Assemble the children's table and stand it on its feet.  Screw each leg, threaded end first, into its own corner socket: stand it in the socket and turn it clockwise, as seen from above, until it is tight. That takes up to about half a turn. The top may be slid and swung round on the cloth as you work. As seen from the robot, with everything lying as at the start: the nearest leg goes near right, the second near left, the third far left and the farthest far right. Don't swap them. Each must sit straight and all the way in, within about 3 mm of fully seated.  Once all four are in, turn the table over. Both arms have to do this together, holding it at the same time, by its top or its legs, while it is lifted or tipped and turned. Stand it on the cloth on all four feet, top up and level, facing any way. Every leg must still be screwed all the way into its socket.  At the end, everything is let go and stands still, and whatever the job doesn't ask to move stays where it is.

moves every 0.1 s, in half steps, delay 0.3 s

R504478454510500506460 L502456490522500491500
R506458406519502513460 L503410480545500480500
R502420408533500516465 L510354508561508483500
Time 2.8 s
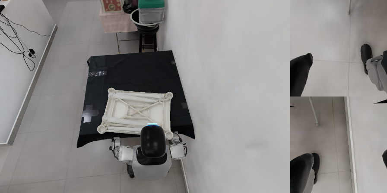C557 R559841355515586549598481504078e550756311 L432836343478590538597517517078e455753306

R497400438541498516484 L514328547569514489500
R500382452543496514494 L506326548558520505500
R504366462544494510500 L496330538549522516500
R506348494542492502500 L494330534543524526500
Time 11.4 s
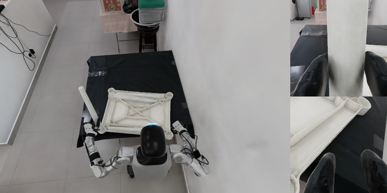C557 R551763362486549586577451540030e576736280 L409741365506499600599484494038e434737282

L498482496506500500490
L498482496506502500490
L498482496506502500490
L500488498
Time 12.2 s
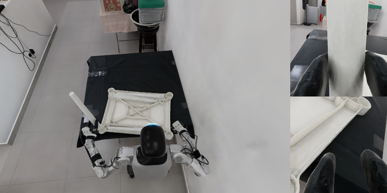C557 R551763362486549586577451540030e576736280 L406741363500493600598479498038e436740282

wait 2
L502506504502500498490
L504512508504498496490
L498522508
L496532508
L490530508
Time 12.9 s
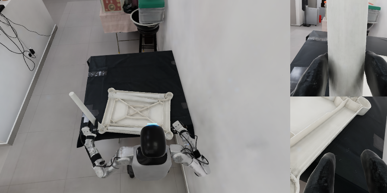C557 R551763362486549586577451540030e576736280 L406740364501491600598479498038e436740283

L486526509
L490524506498502502490
L494522504
L508524496500502510490
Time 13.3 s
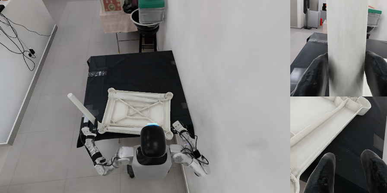C557 R551763362486549586577451540030e576736280 L404743365499488599597477498038e436742286

L520526493501500514490
L529528489503500516490
L533530489503502516490
L530538491499502512490
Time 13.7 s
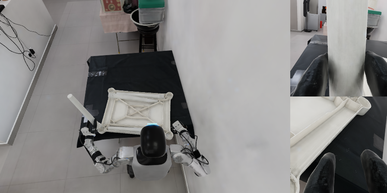C557 R551763362486549586577451540030e576736280 L403743365500485599598481497038e436743288

L528546491496502508490
L524558495492502502490
L522570497488504497490
L518566499484526493490
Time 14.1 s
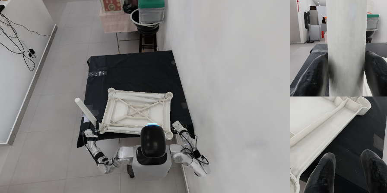C557 R551763362486549586577451540030e576736280 L407743363501477597600493497038e439745288

L516560499480548493490
L510562494477538487490
L509564488479516485490
L513560489479506487490
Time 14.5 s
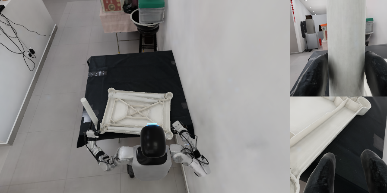C557 R551763362486549586577451540030e576736280 L409743363511472595599501489038e439746292

L514558493478506489490
L514558495479504487490
L512558495479504487490
L512558495479504487490
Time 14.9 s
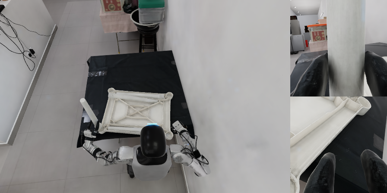C557 R551763362486549586577451540030e576736280 L408743363521472594598501479038e436744298

L514558495479506487490
L514558495479504487490
L512558495479504487490
L514558495478504489490
L514558495478506489490
L514558495479504487490
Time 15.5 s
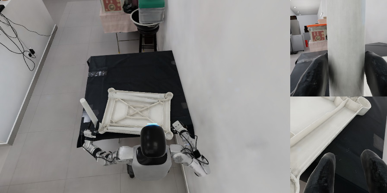C557 R551763362486549586577451540030e576736280 L408743363521472594598501479038e436744298

L500500500500500500490
hold
L500510498
L502514498
L504514500494500498490
L504514502494500498490
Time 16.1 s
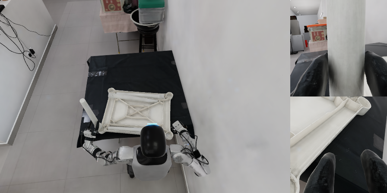C557 R551763362486549586577451540030e576736280 L408743363521472594598501479038e436744298

L504514502494502498490
L506514502494504498490
L506514502494502498490
L504512502
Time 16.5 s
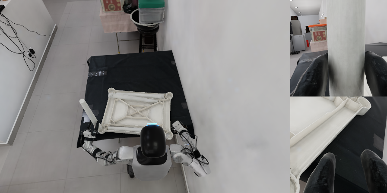C557 R551763362486549586577451540030e576736280 L408743363520472594598502480038e436744298

L504510500
L504510500
L504508500
L504494500
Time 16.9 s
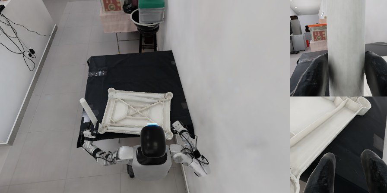C557 R551763362486549586577451540030e576736280 L408743363520473594598502480038e436743298

L502482500
L504468500
L502460502
L500462504506502502490
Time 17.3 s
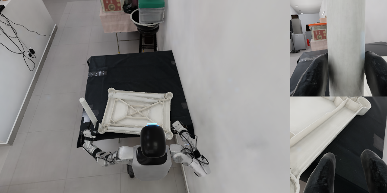C557 R551763362486549586577451540030e576736280 L408743363519474595598501480038e436743297

L498464504510500504490
L496468502510498504490
L496468502510498504490
L494470502510500504490
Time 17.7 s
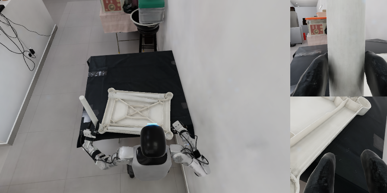C557 R551763362486549586577451540030e576736280 L409743363521478595598497478038e436743293

L494470502510500504490
L494476500510498504490
L494484498506498502490
L496488498
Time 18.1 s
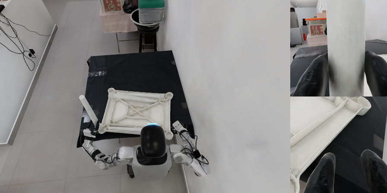C557 R551763362486549586577451540030e576736280 L409741363521477595597498478038e436743293

L500494500
hold
hold
hold
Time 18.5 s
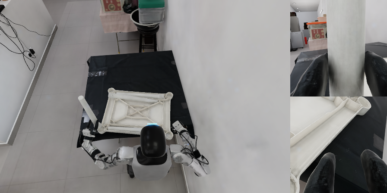C557 R551763362486549586577451540030e576736280 L408739363521475595598499479038e435742293

hold
L498500502496492492490
L496500504493486486490
L498500504491482480490
L498500506491482478490
L500502506491482478490
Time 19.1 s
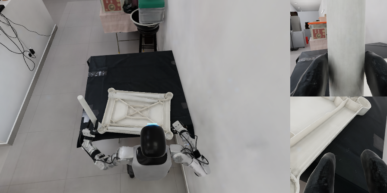C557 R551763362486549586577451540030e576736280 L408739363518475595598497481038e436742292

L498504504491482478490
L500504502493488486490
L502504502496494492490
hold
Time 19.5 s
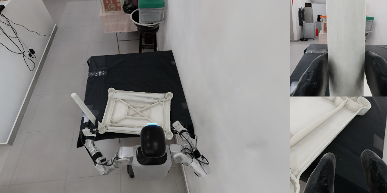C557 R551763362486549586577451540030e576736280 L406739364503480598599485494038e437743286

L500504498
L500506498
L500506498
L500504498
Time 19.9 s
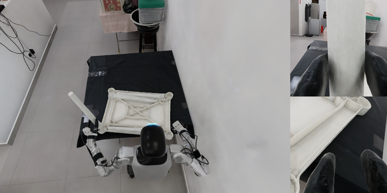C557 R551763362486549586577451540030e576736280 L406739364498482598598480498038e438743284

hold
hold
hold
L500510500
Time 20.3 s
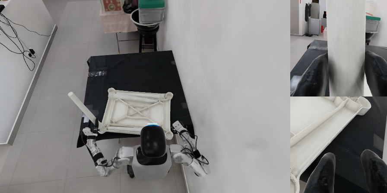C557 R551763362486549586577451540030e576736280 L406739364498482598598479498038e438743284

L502518498
L500524498
L502524500
L494520506
L488516507
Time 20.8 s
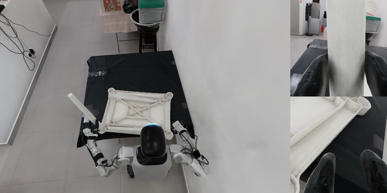C557 R551763362486549586577451540030e576736280 L406741363497482598598478498038e438744284

L484512509
L482510509
L492512506500500508490
L502516500501500512490
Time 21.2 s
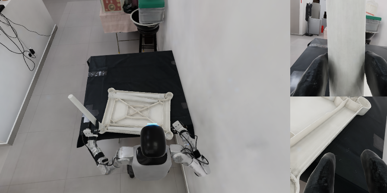C557 R551763362486549586577451540030e576736280 L405744364497481598598478498038e439745287

L514512493505500516490
L516512491505498518490
L519510489507500518490
L520512491507500518490
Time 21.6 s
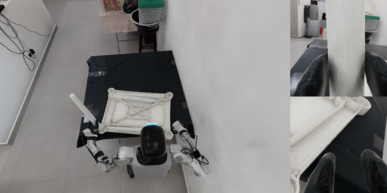C557 R551763362486549586577451540030e576736280 L405746365500479598598482497038e439745290

L518518491503500514490
L516524493501500512490
L514530495500500508490
L512538497
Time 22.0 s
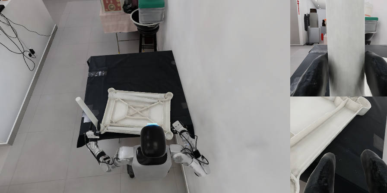C557 R551763362486549586577451540030e576736280 L408747363501474597600491497038e441747291

L510528498498524502490
L506516498496546502490
L502510498496536498490
L500510492496514496490
